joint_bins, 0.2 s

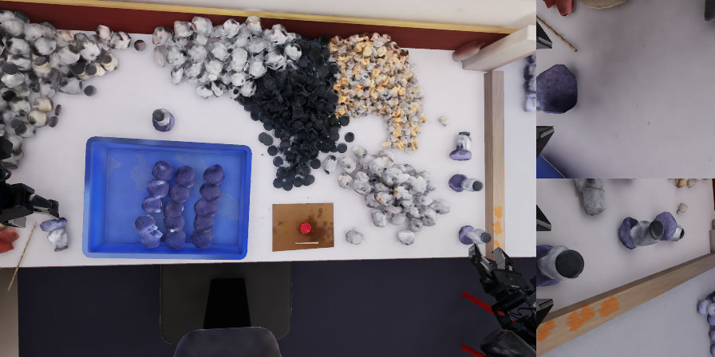R joints 42 -25 -53 -76 -17 14 47, 108 -695 80, 67 -12 -73, -18 -98 0, 63. L joints -35 60 -63 -56 130 82 45, 210 439 56, -46 -12 -88, 24 -97 1, 72. Camera 322 -5 854, -2 -12 -99, 0 -99 12

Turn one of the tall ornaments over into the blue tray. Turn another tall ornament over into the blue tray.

121 125 133 136 130 125 126 149 131 123 128 132 122 125 124 170
